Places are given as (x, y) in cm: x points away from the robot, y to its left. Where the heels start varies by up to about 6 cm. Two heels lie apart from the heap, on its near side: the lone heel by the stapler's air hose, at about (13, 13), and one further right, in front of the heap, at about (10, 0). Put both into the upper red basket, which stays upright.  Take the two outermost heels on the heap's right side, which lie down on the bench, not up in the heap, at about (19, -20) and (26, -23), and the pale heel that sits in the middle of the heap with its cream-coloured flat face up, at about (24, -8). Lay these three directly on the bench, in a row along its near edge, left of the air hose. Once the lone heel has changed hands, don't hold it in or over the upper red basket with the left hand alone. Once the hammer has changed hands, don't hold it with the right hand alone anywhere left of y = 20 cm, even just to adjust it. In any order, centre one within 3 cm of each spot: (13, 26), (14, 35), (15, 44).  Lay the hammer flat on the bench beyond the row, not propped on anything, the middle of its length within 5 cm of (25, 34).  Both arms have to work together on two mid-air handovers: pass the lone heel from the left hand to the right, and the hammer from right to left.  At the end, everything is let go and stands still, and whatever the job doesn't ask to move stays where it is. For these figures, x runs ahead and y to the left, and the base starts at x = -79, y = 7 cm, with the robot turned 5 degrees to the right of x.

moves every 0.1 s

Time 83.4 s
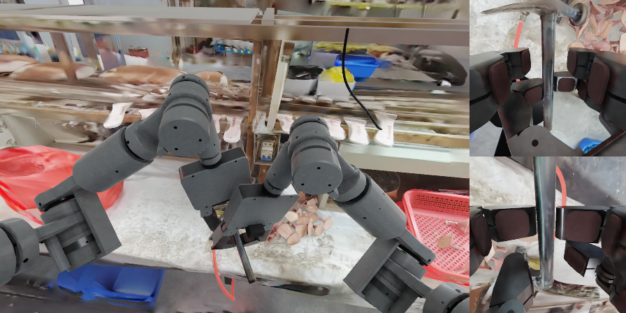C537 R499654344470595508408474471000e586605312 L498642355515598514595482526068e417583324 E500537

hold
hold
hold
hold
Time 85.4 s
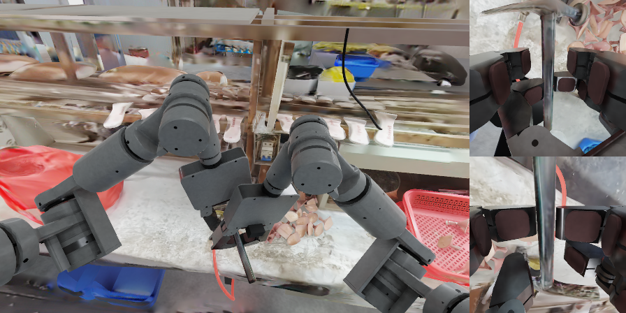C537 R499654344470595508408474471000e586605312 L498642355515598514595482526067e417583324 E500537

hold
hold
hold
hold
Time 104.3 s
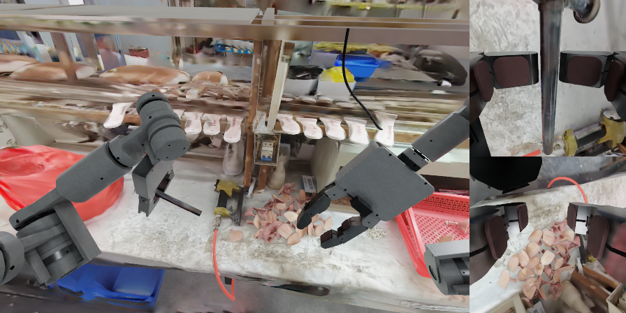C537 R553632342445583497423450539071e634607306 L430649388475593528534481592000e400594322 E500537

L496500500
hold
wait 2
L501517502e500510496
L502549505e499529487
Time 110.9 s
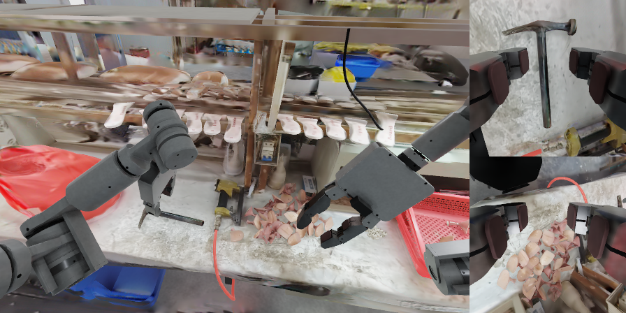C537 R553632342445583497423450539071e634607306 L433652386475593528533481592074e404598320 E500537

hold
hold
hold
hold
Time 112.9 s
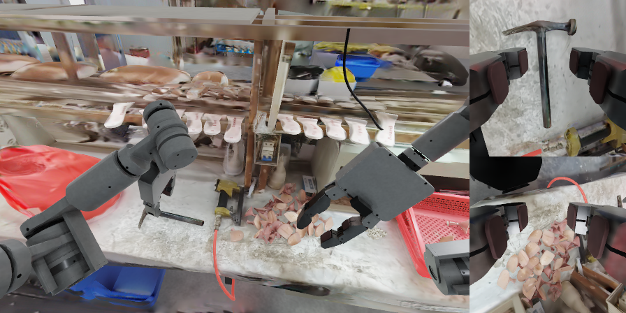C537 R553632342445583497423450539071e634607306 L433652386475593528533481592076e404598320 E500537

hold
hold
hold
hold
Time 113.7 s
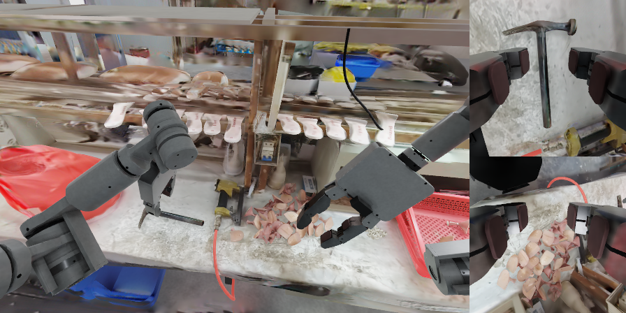C537 R553632342445583497423450539071e634607306 L433652386475593528533481592075e404598320 E500537

hold
hold
hold
hold
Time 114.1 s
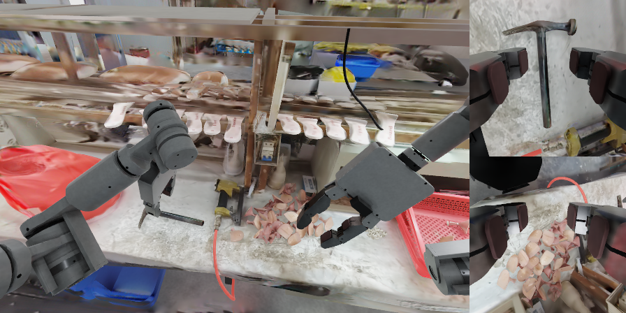C537 R553632342445583497423450539071e634607306 L433652386475593528533481592076e404598320 E500537

hold
hold
hold
hold
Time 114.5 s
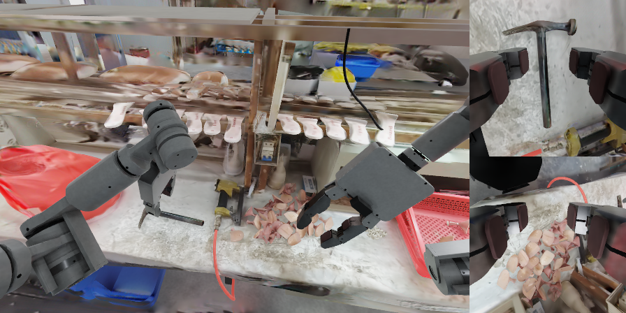C537 R553632342445583497423450539071e634607306 L433652386475593528533481592074e404598320 E500537

hold
hold
hold
hold
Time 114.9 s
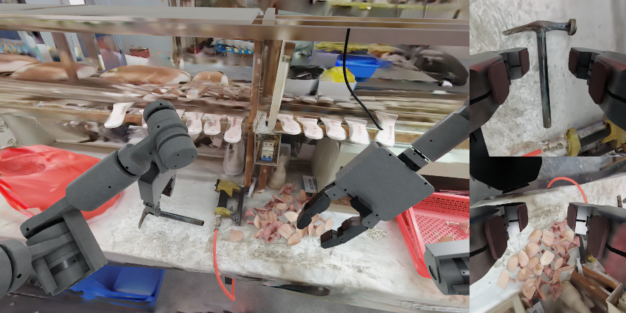C537 R553632342445583497423450539071e634607306 L433652386475593528533481592075e404598320 E500537

hold
hold
hold
hold
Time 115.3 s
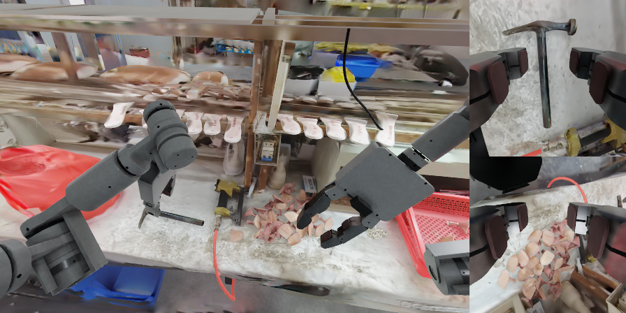C537 R553632342445583497423450539071e634607306 L433652386475593528533481592076e404598320 E500537

hold
hold
hold
hold
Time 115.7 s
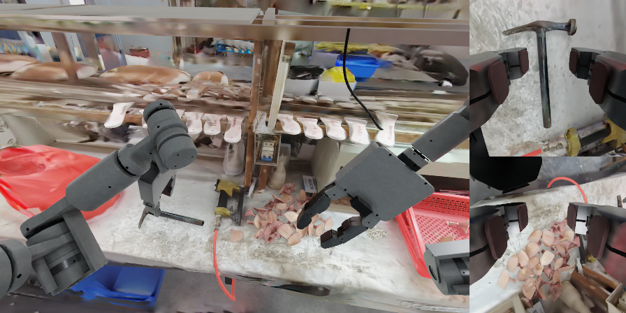C537 R553632342445583497423450539071e634607306 L433652386475593528533481592074e404598320 E500537

hold
hold
hold
hold
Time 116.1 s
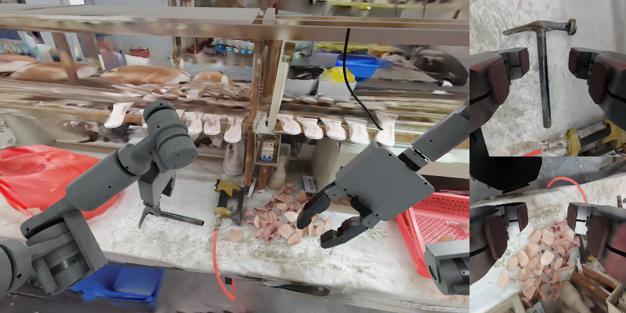C537 R553632342445583497423450539071e634607306 L433652386475593528533481592075e404598320 E500537

hold
hold
hold
hold
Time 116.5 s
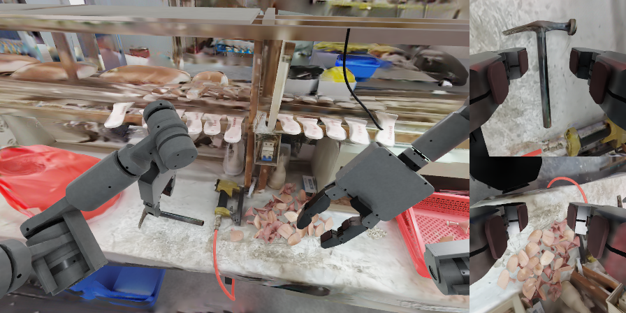C537 R553632342445583497423450539071e634607306 L433652386475593528533481592076e404598320 E500537

hold
hold
hold
hold
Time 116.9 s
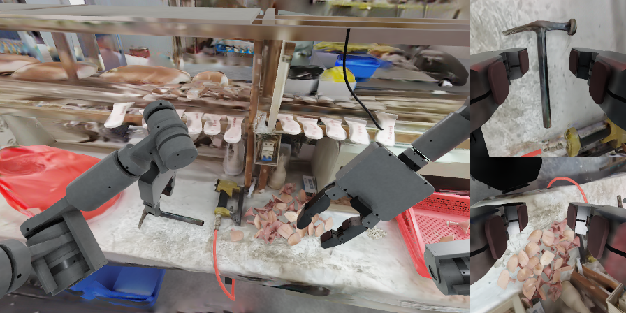C537 R553632342445583497423450539071e634607306 L433652386475593528533481592074e405598320 E500537

L508501499498503500500e502497501
L529502497495512499500e508491503
L554501492491523497500e515484505
L575499484489531495500e522476507
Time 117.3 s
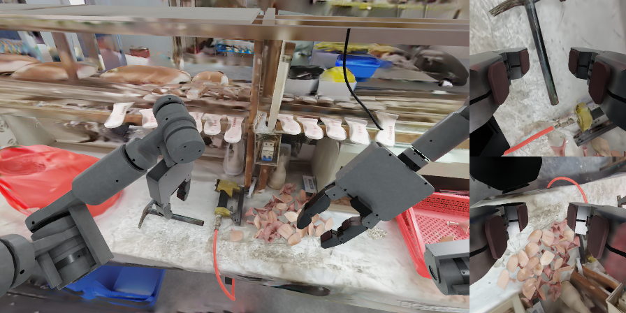C537 R553632342445583497423450539071e634607306 L450654383484596523555489583075e409593321 E500537

L587496476488535494500e526471507
L591493468488537493500e529467505
L587489463489535493500e528467503
L575487462491531493500e525470501
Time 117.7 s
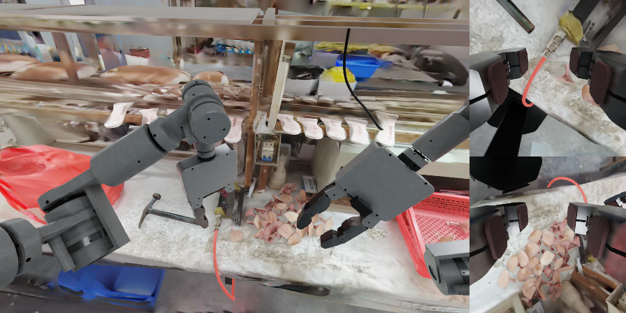C537 R553632342445583497423450539071e634607306 L487651368504600509589493544076e420582323 E500537

L558487467493524493500e519477500
L535491479496513496500e512486500
L513496493499504499500e505494500
L502499500
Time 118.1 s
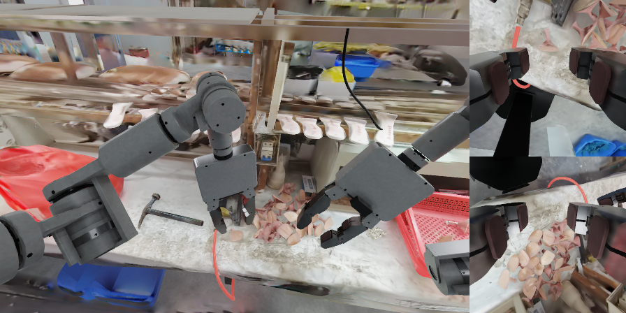C537 R553632342445583497423450539071e634607306 L500648361510600503595490529074e425576323 E500537

hold
hold
hold
hold
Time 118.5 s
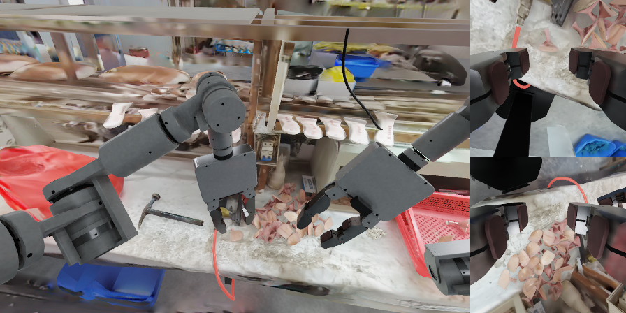C537 R553632342445583497423450539071e634607306 L500648361510600503595490529075e425576323 E500537

hold
hold
hold
hold
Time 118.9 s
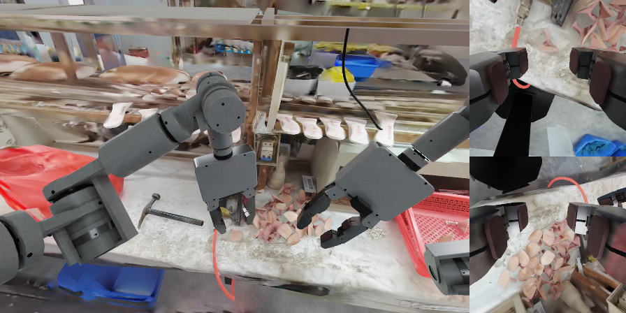C537 R553632342445583497423450539071e634607306 L500648361510599503595490529076e425576323 E500537

hold
hold
hold
hold
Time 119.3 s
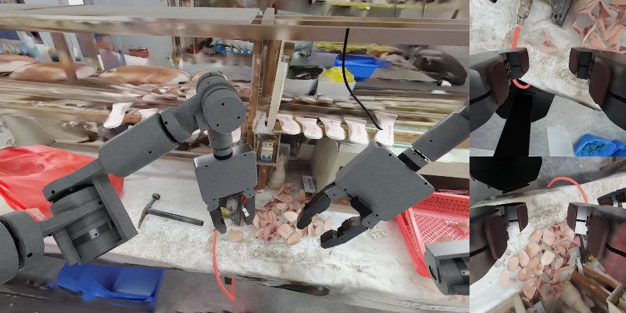C537 R553632342445583497423450539071e634607306 L500648361510599503595490529074e425576323 E500537

hold
hold
hold
hold
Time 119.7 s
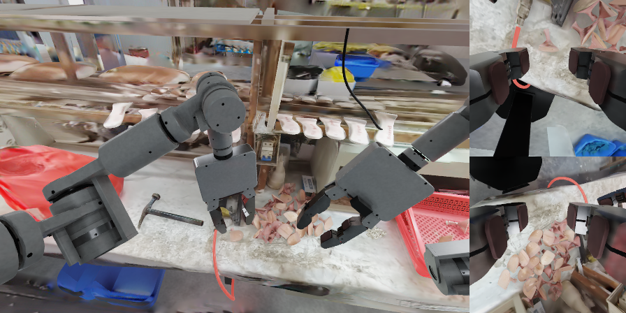C537 R553632342445583497423450539071e634607306 L500648361510599503595490529075e425576323 E500537

hold
hold
hold
hold
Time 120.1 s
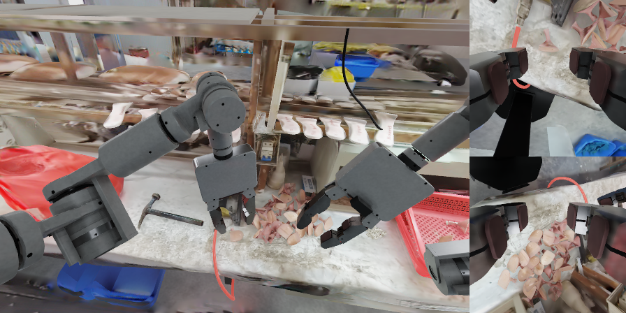C537 R553632342445583497423450539071e634607306 L500648361510599503595490529076e425576323 E500537

hold
hold
hold
hold
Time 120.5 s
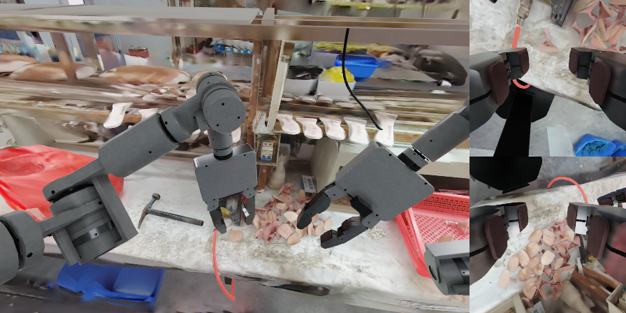C537 R553632342445583497423450539071e634607306 L500648361510599503595490529074e425576323 E500537

hold
hold
hold
hold
